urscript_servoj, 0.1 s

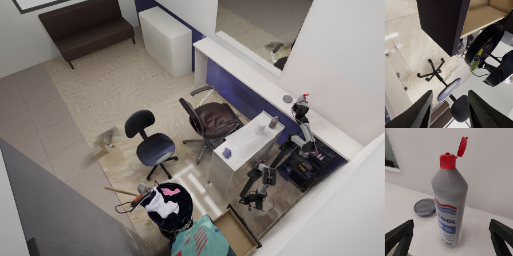R joints -31 33 41 -19 33 6, 161 -434 613, 43 -89 -15, -90 -43 -1, 89. L joints 132 124 41 5 49 -46, -103 531 214, 47 60 -65, -6 75 65, 40. Camera -263 1209 2139, 45 -35 -82, -61 -79 0
servoj([-0.5440, 0.5759, 0.7199, -0.3292, 0.5712, 0.1051]) # right
rq_move(3) # right
servoj([2.3060, 2.1678, 0.7126, 0.0859, 0.8492, -0.8032]) # left
rq_move(141) # left

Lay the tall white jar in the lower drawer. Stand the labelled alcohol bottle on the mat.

rq_move(1) # right
servoj([2.1105, 1.9929, 0.7094, -0.4012, 0.8079, -0.7906]) # left
rq_move(25) # left
